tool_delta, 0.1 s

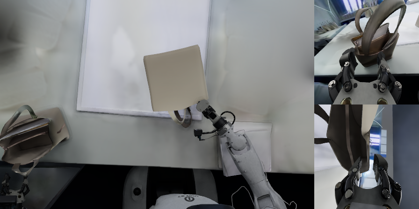R 246 1445 94, -70 2 71, -10 -99 -7, 33. L -534 1343 -209, -1 9 100, 97 24 -1, 60. Camera 1598, 4 100 6, 100 -4 0

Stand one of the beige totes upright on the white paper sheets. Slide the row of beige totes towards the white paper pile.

R500500510500500500499 L499501514499500500499
